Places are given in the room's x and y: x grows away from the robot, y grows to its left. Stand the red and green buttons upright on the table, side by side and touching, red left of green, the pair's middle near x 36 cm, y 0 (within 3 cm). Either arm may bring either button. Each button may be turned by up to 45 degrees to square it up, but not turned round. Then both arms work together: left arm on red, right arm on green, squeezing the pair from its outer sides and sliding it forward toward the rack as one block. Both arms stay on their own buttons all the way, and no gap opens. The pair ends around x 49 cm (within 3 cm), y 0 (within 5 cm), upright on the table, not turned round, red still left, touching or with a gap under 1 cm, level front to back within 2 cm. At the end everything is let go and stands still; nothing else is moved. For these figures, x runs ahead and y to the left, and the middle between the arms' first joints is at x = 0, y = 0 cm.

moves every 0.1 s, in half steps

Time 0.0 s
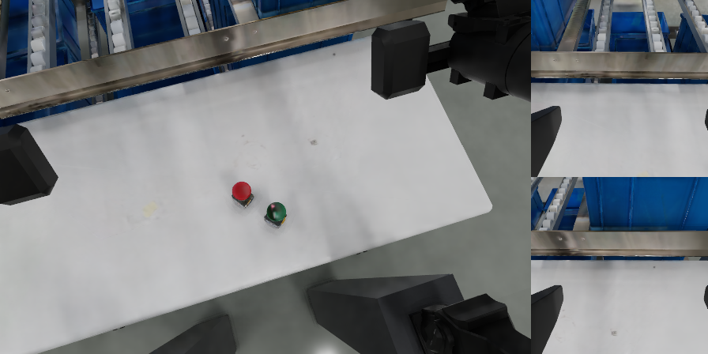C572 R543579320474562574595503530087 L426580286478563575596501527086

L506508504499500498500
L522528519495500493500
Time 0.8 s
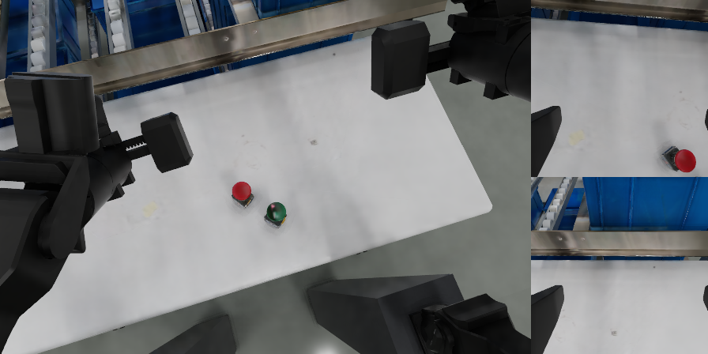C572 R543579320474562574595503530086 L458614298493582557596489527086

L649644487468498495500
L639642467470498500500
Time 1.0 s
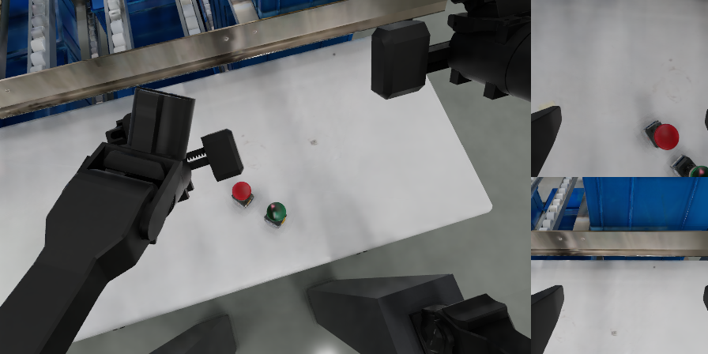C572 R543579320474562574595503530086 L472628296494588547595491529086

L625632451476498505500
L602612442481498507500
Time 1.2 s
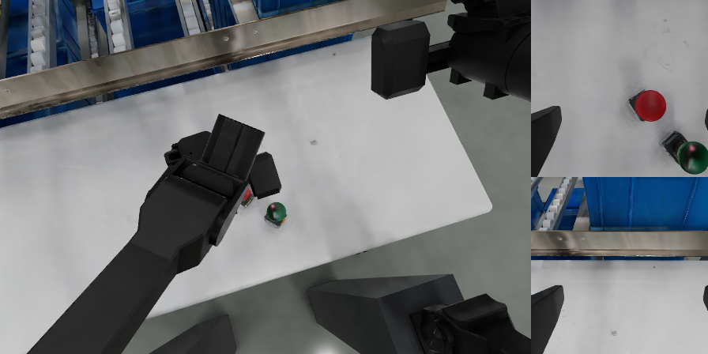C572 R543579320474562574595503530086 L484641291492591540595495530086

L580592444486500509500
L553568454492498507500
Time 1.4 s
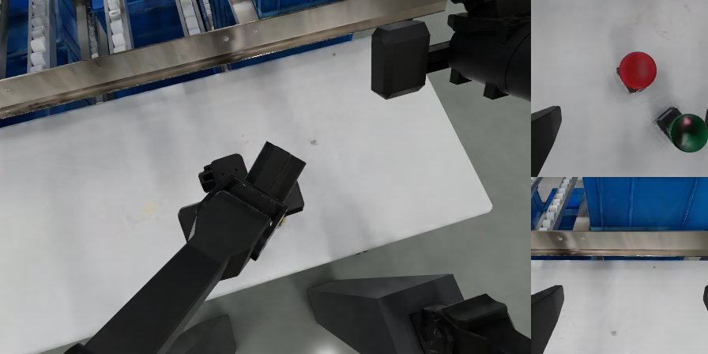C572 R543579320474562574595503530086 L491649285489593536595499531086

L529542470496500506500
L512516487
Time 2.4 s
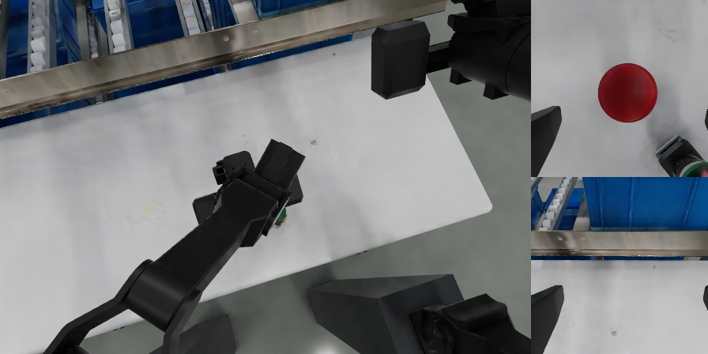C572 R543579320474562574595503530086 L490667295487593535595502531086

L485550540
L499510509
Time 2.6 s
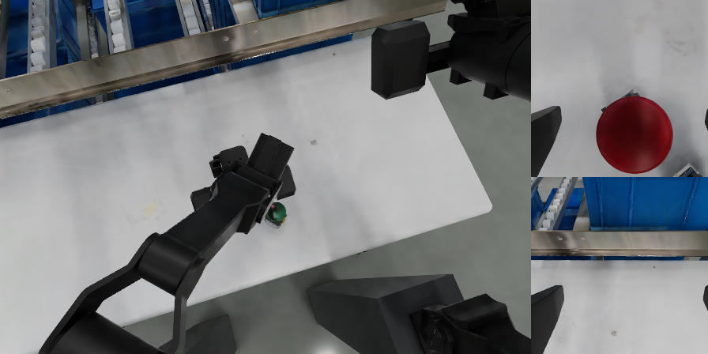C572 R543579320474562574595503530086 L489670298487593535595502531086

hold
hold
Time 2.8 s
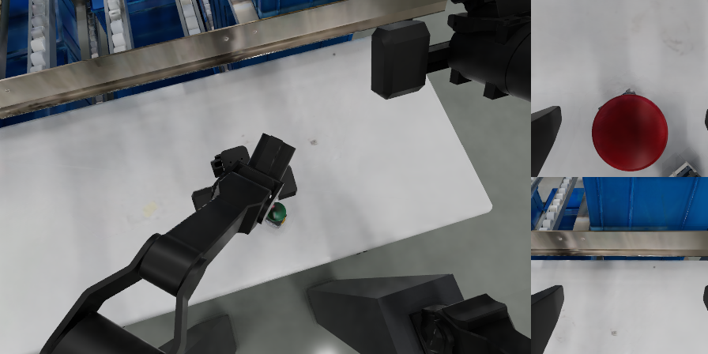C572 R543579320474562574595503530086 L489670298487593535595502530086

hold
hold
L496500500500500500460
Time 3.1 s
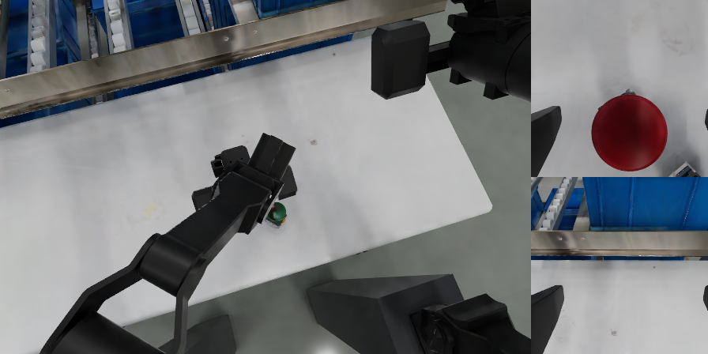C572 R543579320474562574595503530086 L489670298487593535595502530079

L490502497500500500460
L493500498500500500460
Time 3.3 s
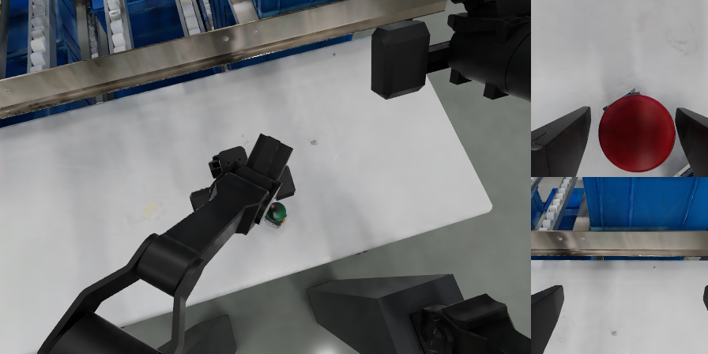C572 R543579320474562574595503530086 L488670298487593535595501531043

L497500499500500500460
L500490500500500500464
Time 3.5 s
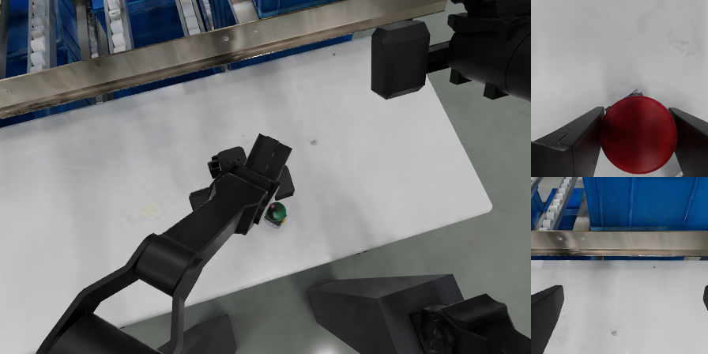C572 R543579320474562574595503530086 L488670298487593535595502531034

L500480500500500500467
L500460500500500500467
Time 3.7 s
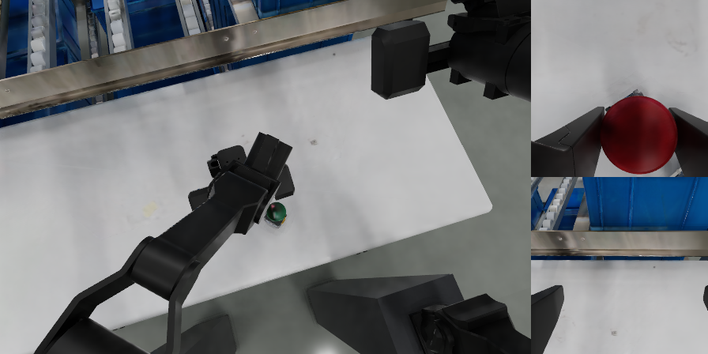C572 R543579320474562574595503530086 L488668298487593534595502531034

L500442500500500500467
L503460501
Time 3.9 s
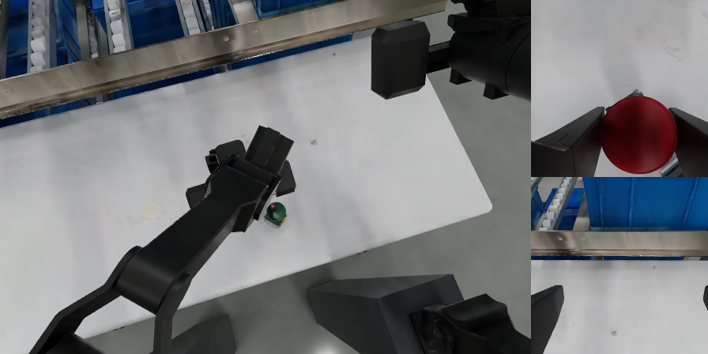C572 R543579320474562574595503530086 L488662298487593534595502531034

L503486501
L500500500
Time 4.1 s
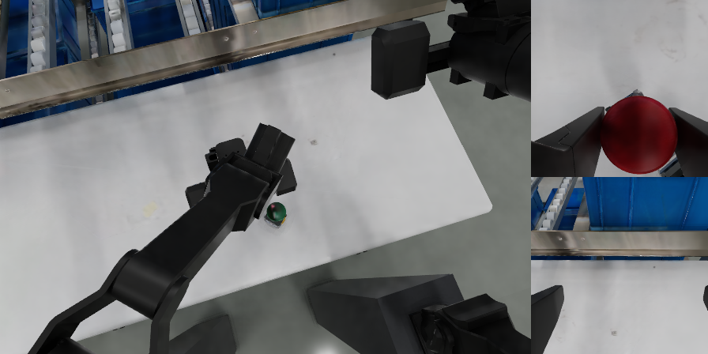C572 R543579320474562574595503530086 L488662298487593534595502531034

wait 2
L498502501500504500490
L491504505499512498490
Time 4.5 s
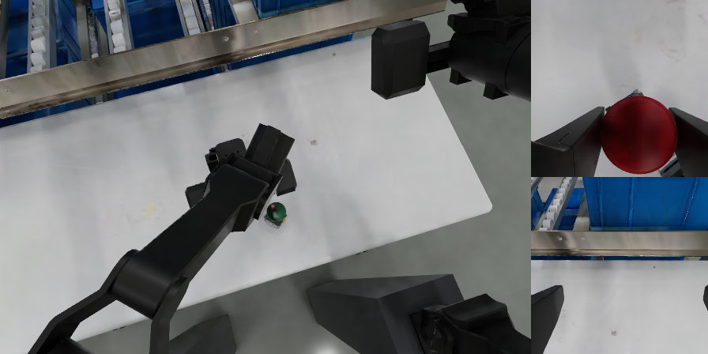C572 R543579320474562574595503530086 L488662298488593535596501529034

L485510510497522499490
L478518515497532499490
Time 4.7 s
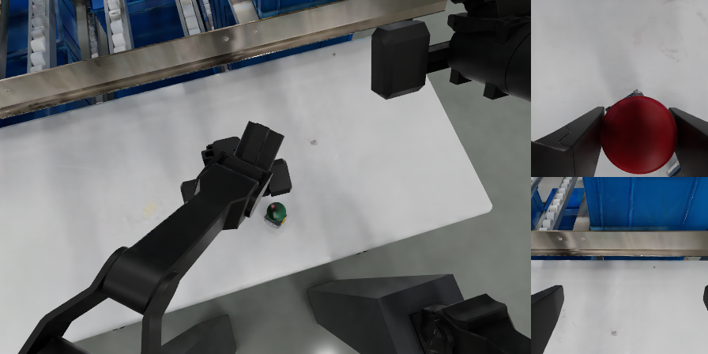C572 R543579320474562574595503530086 L486663299492593535598501521034

L476518515500536500490
L476518515500538500490
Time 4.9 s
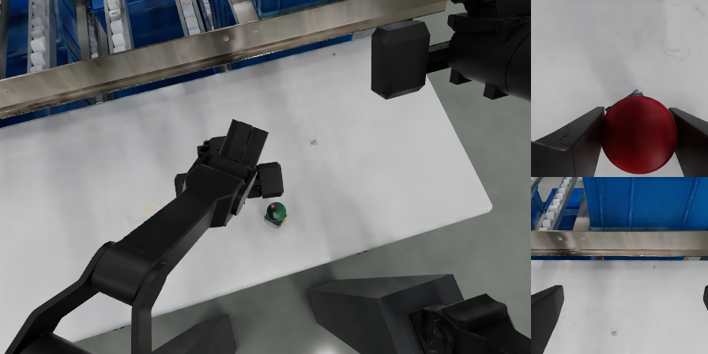C572 R543579320474562574595503530086 L484665301496594535600501509034

L477516513500536500490
L481512511503530501490
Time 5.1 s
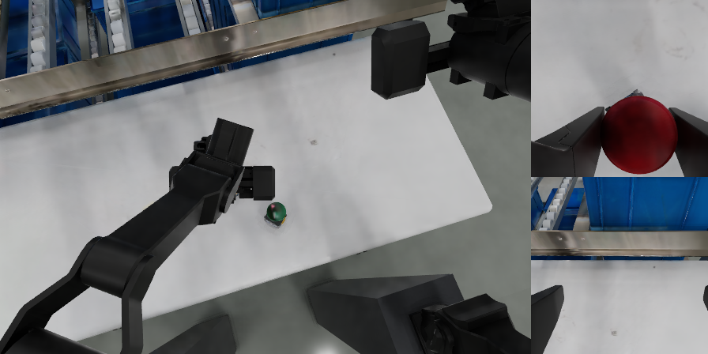C572 R543579320474562574595503530086 L482666302501593536600500497034

L488506507504520500490
L494504502502508499490
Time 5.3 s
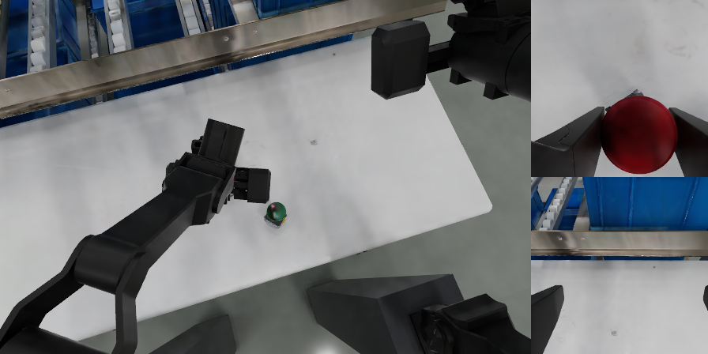C572 R543579320474562574595503530086 L481667303502593537600501491034

hold
hold
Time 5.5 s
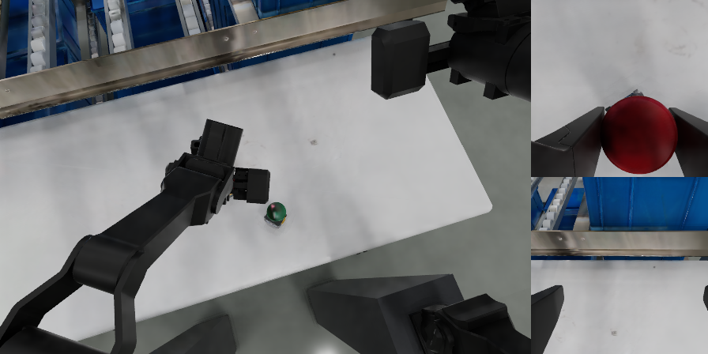C572 R543579320474562574595503530086 L481667303503593536600500491034

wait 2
L500504500
L501506502
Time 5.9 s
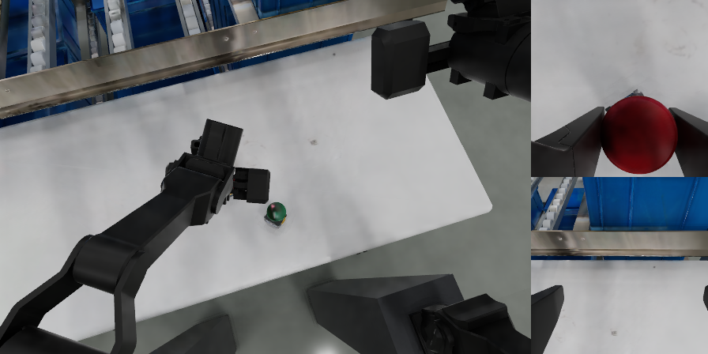C572 R543579320474562574595503530086 L481667303503593537600500491034

L500510500
L499510498
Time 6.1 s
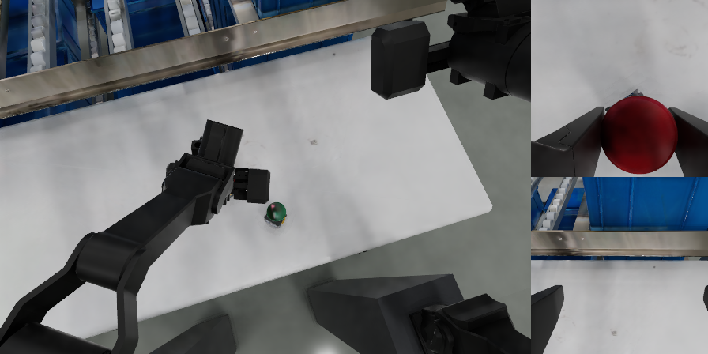C572 R543579320474562574595503530086 L481668303503593537600500491034

L499510498
L500508500
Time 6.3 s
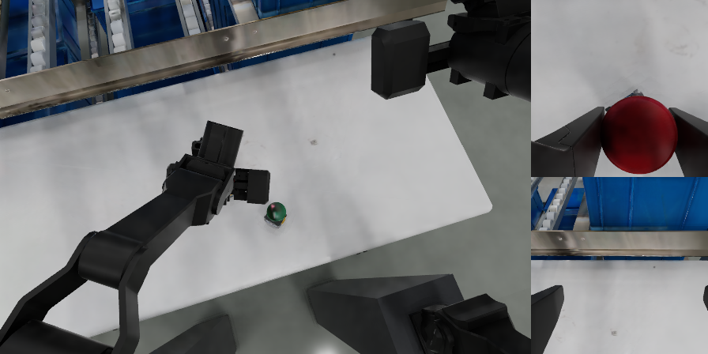C572 R543579320474562574595503530086 L481669303503593537600500491034

L500508500
L499508498
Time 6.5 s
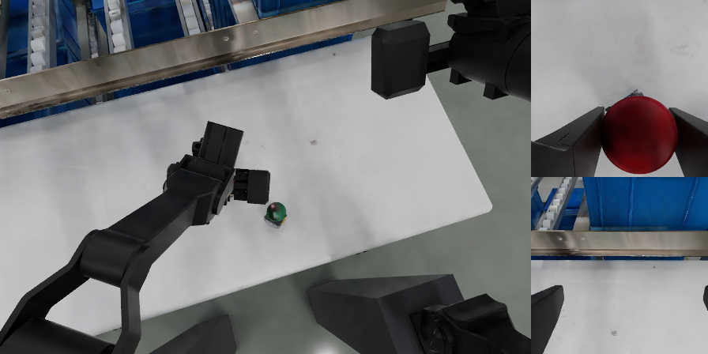C572 R543579320474562574595503530086 L481669303503593537600500491034

L499510498
L499510498
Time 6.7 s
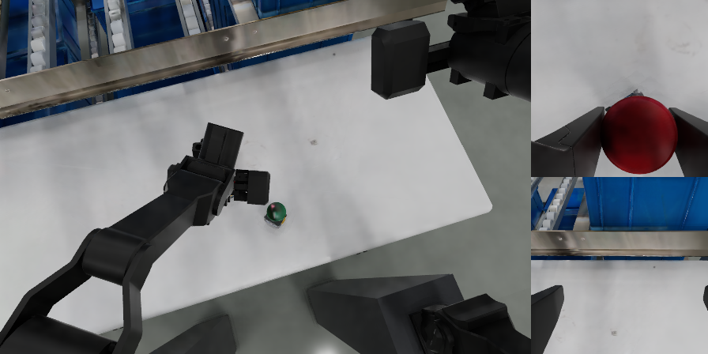C572 R543579320474562574595503530086 L481670303503593537600500491034

L499510498
L500508500
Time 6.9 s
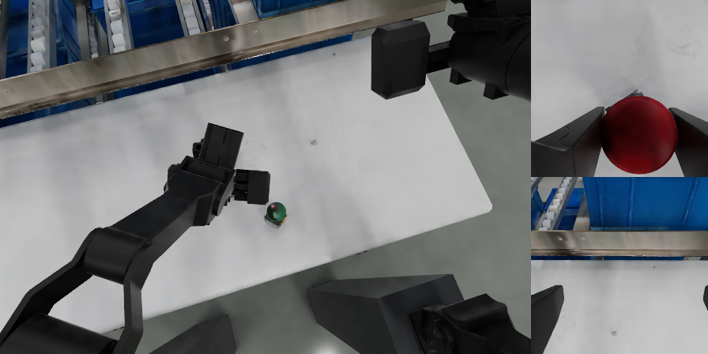C572 R543579320474562574595503530086 L481670303503593537600500491034

L500500500
L500500500
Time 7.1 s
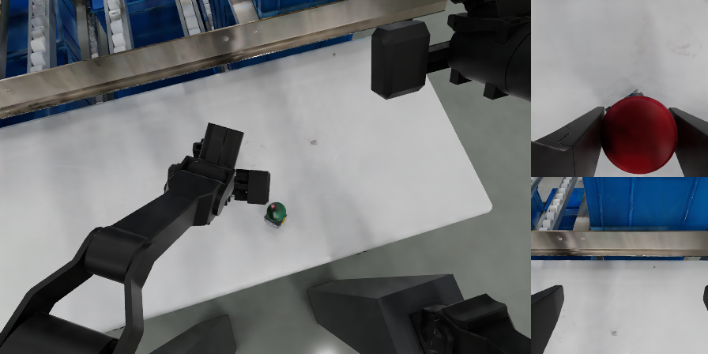C572 R543579320474562574595503530086 L481670304503593537600500491034

L500500500
hold
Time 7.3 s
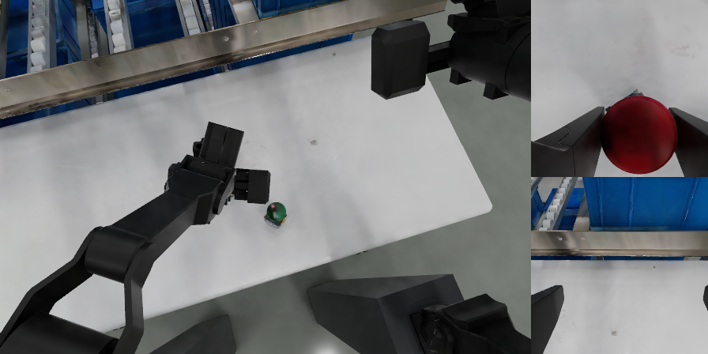C572 R543579320474562574595503530086 L481670304503593537600500491034

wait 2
L499502498500500500540
L499500498502500499540
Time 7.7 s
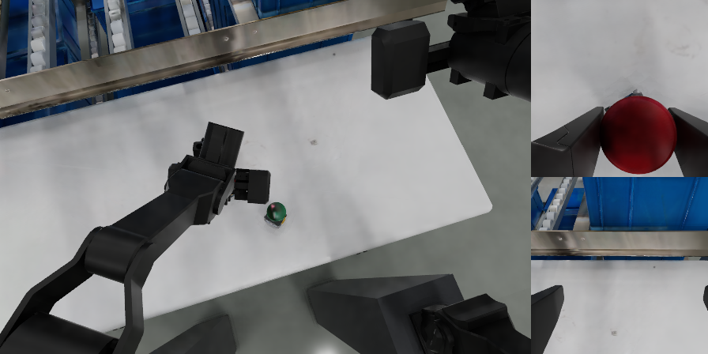C572 R543579320474562574595503530086 L481671303503593537600500491045

L499502498500500500540
L500500500500500500530
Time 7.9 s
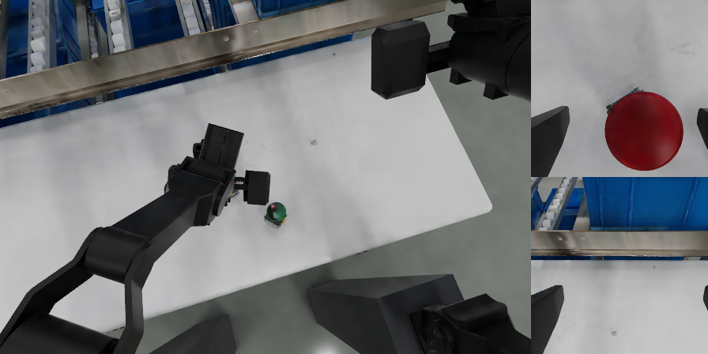C572 R543579320474562574595503530086 L481671303503593537600500491078

L501498502502500499510
L500500500500500500507
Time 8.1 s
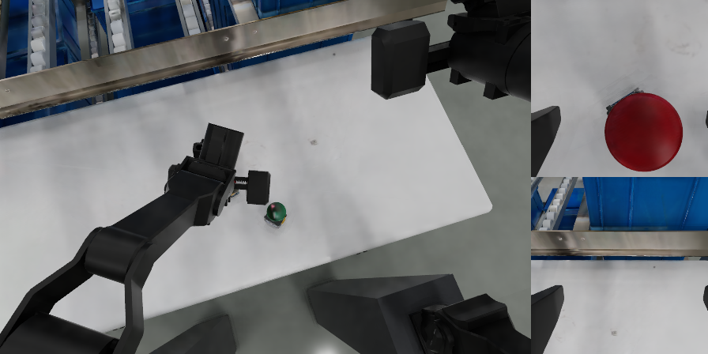C572 R543579320474562574595503530086 L481671303503593537600500491087

hold
hold
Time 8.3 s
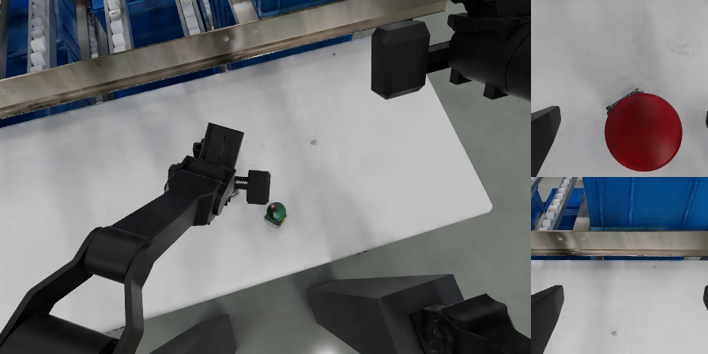C572 R543579320474562574595503530086 L481671303503593537600500491087

hold
L500492500
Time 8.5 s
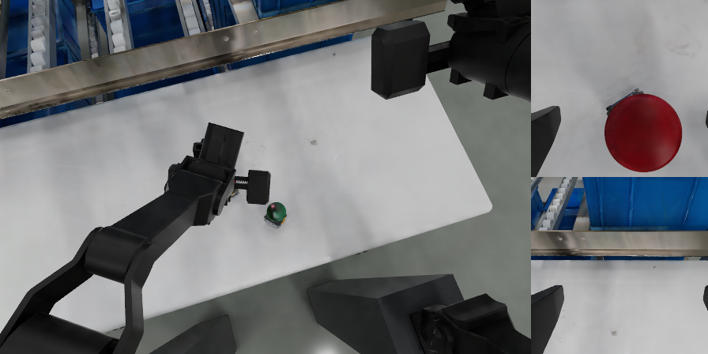C572 R543579320474562574595503530086 L481670303503593537600500491087

L500482500
L496468500
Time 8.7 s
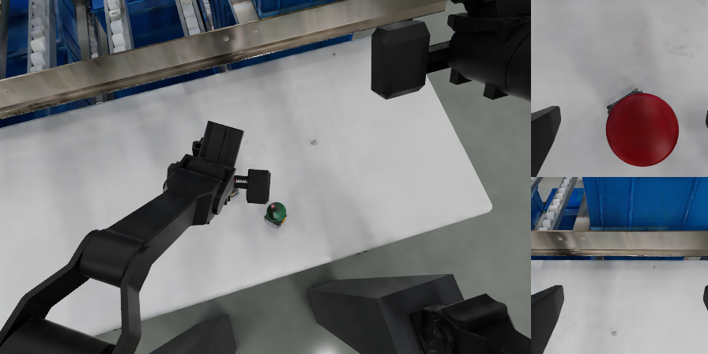C572 R543579320474562574595503530086 L481668303503593537600500491087

L493460498
L473448491512510498500
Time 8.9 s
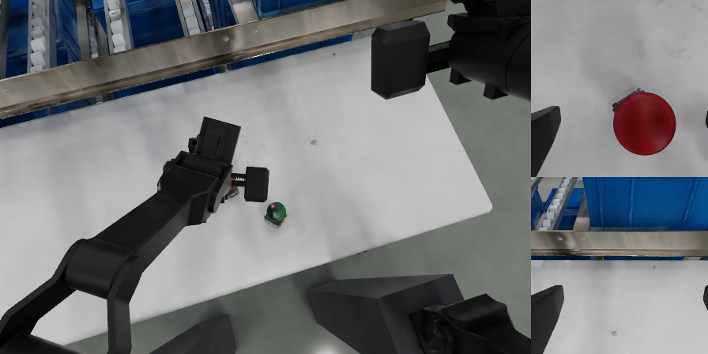C572 R543579320474562574595503530086 L480664303504592538600500490087

L455438483523520498500
L445434478526526496500
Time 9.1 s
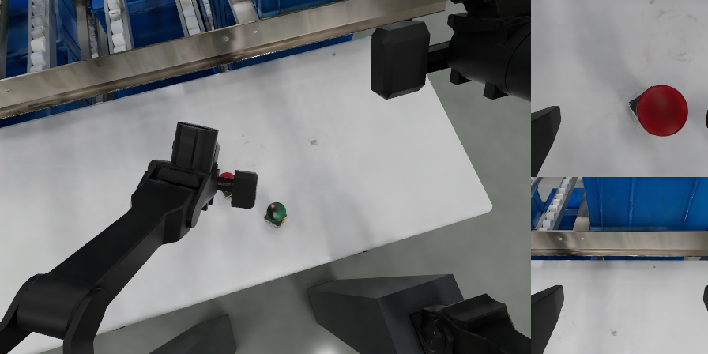C572 R543579320474562574595503530086 L475657301508589545599500483087

L447434477526526495500
L447434477525526493500
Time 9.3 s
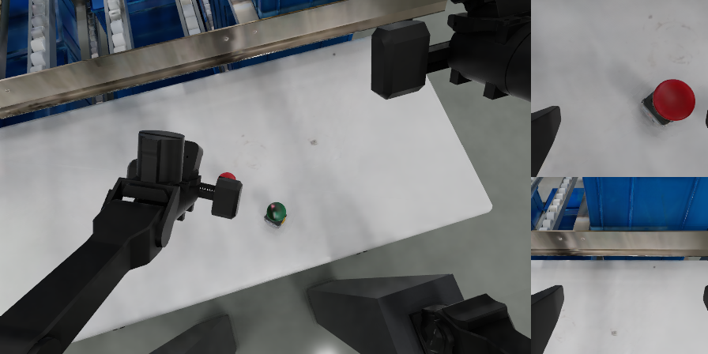C572 R543579320474562574595503530086 L469651299515584552597499474087

L447434477525526493500
L447434477525524493500
